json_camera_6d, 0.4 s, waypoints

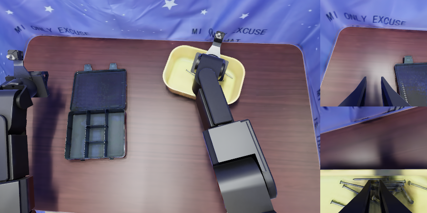R 168 -136 777, 20 -16 97, 94 31 -14, 13. L -368 -99 702, 2 -51 86, 100 -1 -2, 23. Camera 723, -4 -31 -95
{"right": {"position": [0.168, -0.136, 0.777], "rotation": [0.277, -0.938, -0.209, 0.940, 0.309, -0.143], "gripper": 0.013}, "left": {"position": [-0.368, -0.099, 0.702], "rotation": [-0.021, -0.861, -0.508, 1.000, -0.010, -0.024], "gripper": 0.023}}

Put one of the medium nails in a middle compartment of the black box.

{"right": {"position": [0.162, -0.135, 0.781], "rotation": [0.271, -0.940, -0.206, 0.944, 0.302, -0.133], "gripper": 0.013}, "left": {"position": [-0.368, -0.099, 0.702], "rotation": [-0.021, -0.861, -0.509, 1.000, -0.010, -0.024], "gripper": 0.023}}
